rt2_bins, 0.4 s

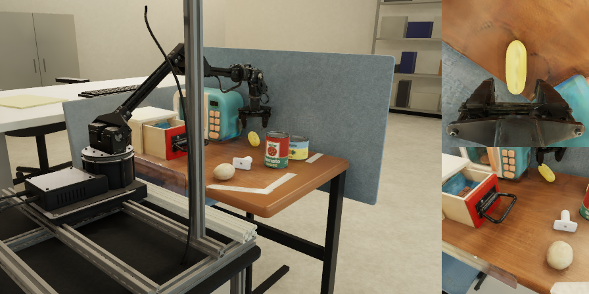R 504 16 62, 17 14 -97, -72 69 -2, 48. Camera -376 -651 321, 71 65 -29, 68 -74 0

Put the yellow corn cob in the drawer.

0 128 128 129 128 128 128 1
